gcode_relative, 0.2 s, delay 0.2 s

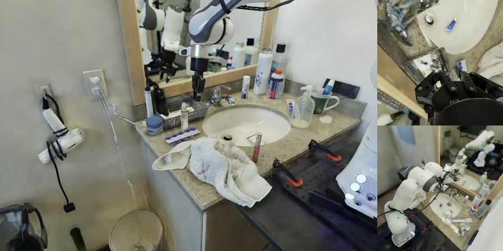R 634 113 110, -13 18 -97, -91 36 19, 40. Camera -99 622 503, 72 -46 -51, -54 -84 -1

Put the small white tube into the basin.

G91 G1 X5.3 Y8.3 Z-2.9 A0.7 B-0.3 C-0.2 S39.4
